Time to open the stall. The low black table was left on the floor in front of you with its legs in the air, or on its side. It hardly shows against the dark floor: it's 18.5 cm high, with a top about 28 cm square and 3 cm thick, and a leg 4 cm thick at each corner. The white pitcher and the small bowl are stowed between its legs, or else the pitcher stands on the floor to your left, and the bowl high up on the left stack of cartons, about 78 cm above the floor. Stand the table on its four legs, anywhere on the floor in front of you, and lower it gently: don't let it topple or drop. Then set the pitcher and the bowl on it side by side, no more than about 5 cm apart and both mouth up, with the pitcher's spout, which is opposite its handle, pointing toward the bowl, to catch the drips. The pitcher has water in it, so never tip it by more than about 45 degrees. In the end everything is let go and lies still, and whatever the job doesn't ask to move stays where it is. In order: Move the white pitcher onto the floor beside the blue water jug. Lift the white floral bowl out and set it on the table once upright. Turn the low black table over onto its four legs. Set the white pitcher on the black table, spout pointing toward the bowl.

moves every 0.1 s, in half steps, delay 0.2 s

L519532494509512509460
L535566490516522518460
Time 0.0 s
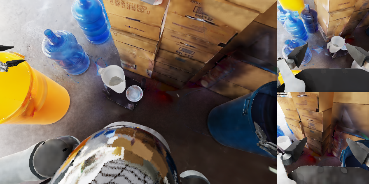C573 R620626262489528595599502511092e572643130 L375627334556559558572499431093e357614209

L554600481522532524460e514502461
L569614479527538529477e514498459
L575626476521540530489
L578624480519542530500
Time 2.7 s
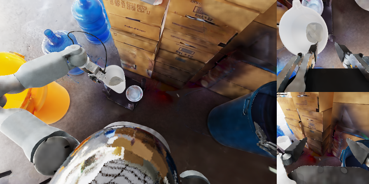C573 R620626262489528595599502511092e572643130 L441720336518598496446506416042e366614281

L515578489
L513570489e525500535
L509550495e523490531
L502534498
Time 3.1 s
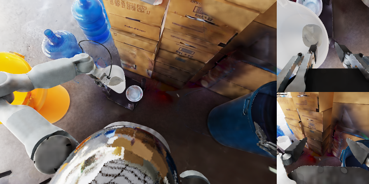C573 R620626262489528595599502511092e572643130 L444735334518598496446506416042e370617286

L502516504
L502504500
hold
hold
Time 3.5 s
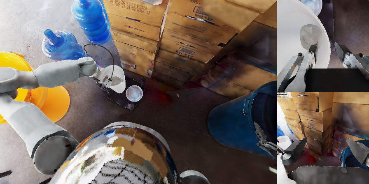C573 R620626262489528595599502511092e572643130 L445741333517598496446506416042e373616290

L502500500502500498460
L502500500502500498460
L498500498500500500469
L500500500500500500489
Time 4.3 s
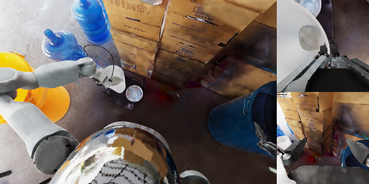C573 R620626262489528595599502511092e572643130 L445741332517598495446506416005e372616290

L501498506
L501498506
L502498504
L502476504502500498496
L501452506
L467450527504484496495
L437462548506470497495
L399486562504458500495
L389502563502456502495
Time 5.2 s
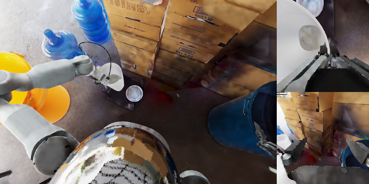C573 R620626262489528595599502511092e572643130 L440735335518598499451508413005e369614285

L385512539502456500495
L384518516502454500495
L379524484500456498495
L381526464500458498495
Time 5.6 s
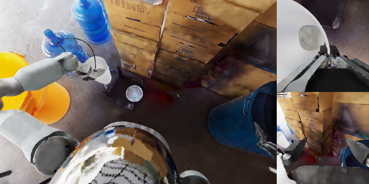C573 R620626262489528595599502511092e572643130 L417736346516599507481510402005e364613276

L396518453498462496495
L412510455497466494495
L441502470497474494495
L460498482499482494495
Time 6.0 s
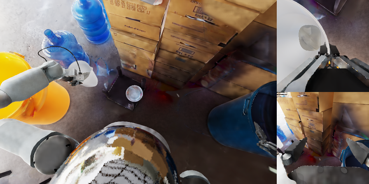C573 R620626262489528595599502511092e572643130 L393741339514598511510510401005e358612264

L485494492500492496495
L498496498
L506496501
L508496501
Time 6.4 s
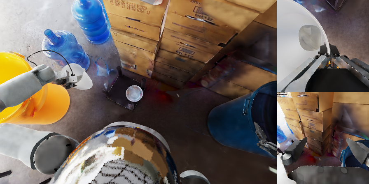C573 R620626262489528595599502511092e572643130 L385742335514598512521509403005e356611258

L508496501
L508496501
L506496501
L504498500
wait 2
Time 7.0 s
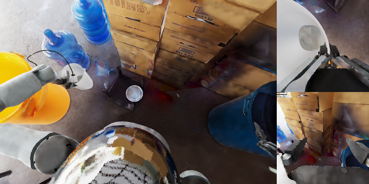C573 R620626262489528595599502511092e572643130 L386741335515598512521509403005e356611258

hold
L500514500
L500530500498500502495
L498532500
L498526498
L496518500
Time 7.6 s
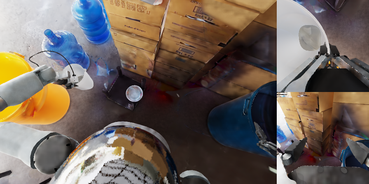C573 R620626262489528595599502511092e572643130 L386744335515598511521508402005e357611260

L498514500
L500510500
L498508500
L498506500
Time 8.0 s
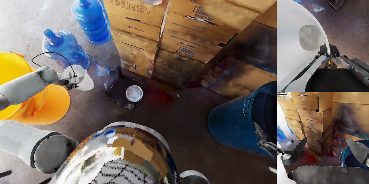C573 R620626262489528595599502511092e572643130 L386747335514598511521508403005e358612263

L498504500
hold
hold
L500502500500500502539
L500502500500500502539
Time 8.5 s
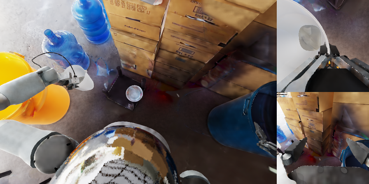C573 R620626262489528595599502511092e572643130 L386748335514598511521508403005e358612263

L501504492498500500532
L497508488498500500513
L497506490
L499504492
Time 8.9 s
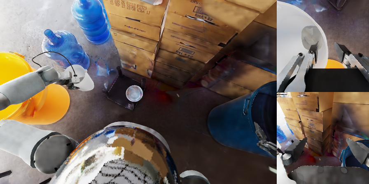C573 R620626262489528595599502511092e572643130 L386747337514598512521509403042e358612263

L498502496
hold
hold
hold
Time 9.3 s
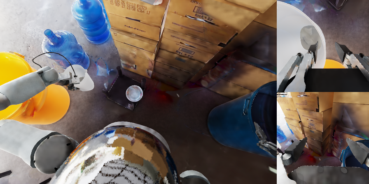C573 R620626262489528595599502511092e572643130 L386748336514598512521509403044e358612263

L494468495
L491438493
L492404497
L499388494
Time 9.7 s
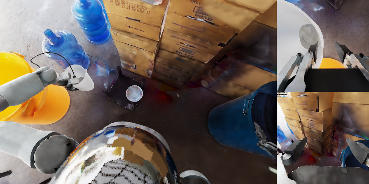C573 R620626262489528595599502511092e572643130 L385744334514598511521508403044e357611259

L550438485516514500500
L601496476530528499500
L632538451528534497500e497504468
L627550453528532497500e499508492
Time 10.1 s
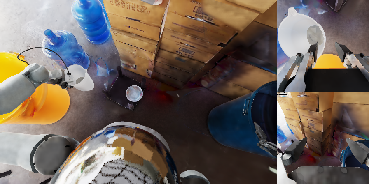C573 R620626262489528595599502511092e572643130 L388730333514597519516517403044e354610246

L629552455529532495500
L629552457531532495500
L625556453528532497500
L622558450526532499500
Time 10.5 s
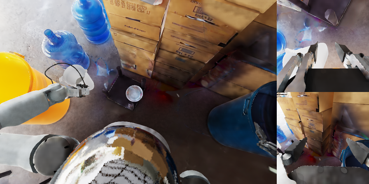C573 R620626262489528595599502511092e572643130 L413739326521590538495540408044e354610247

L619560458526536501500
L617564462524542502500
L603564478517548508500e600546661
L589562495511552513500e610534642
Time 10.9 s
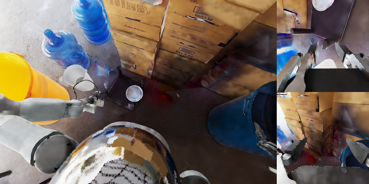C573 R620626262489528595599502511092e572643130 L438750319533580550475559423044e363615273

L572552521508554517500
L563548531506554517500
L555544536502554518500
L550542537502554520500e607490575
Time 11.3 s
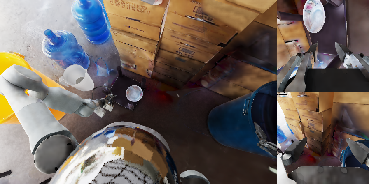C573 R620626262489528595599502511092e572643130 L456763317544580541444560443044e383622299

L544536541502548518500e604490565
L539532534500542516500
L525524529501530512500
L520516522503522508500
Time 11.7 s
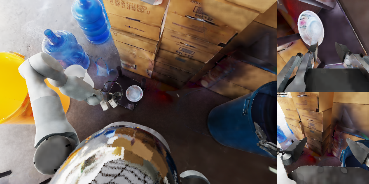C573 R620626262489528595599502511092e572643130 L467771322545586524420551468044e402621313

L507510513502512504500
L503502506
hold
hold
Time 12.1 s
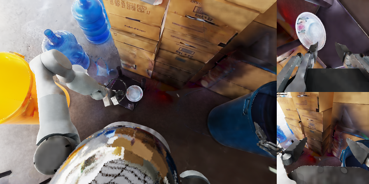C573 R620626262489528595599502511092e572643130 L470774326544588519414547479044e410621316

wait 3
L512514503
L519530506
L528548505
L529558507
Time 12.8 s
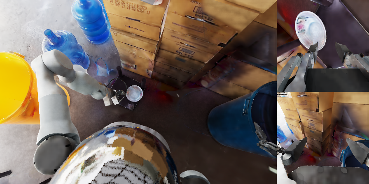C573 R620626262489528595599502511092e572643130 L472776326544588519414547480044e411623317

L529554507
L525546511e550540503
L519534510e548526505
L514526505
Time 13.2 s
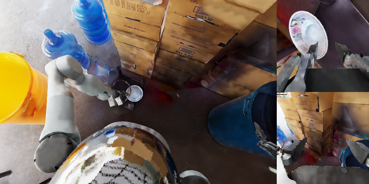C573 R620626262489528595599502511092e572643130 L477786327544588518414547479044e418632317

L502516502
L500506498
hold
hold
